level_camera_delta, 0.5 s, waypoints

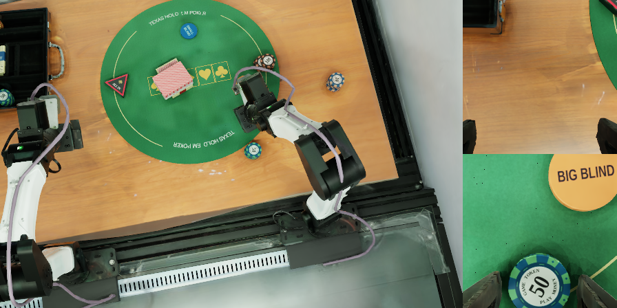R 55 1402 480, -19 91 36, 87 -1 49, 50. L -415 1290 389, -6 88 47, 99 0 12, 81. Camera 1417, 0 97 25, 100 0 0

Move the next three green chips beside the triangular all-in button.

R501448488499494500510 L500500500500500500501
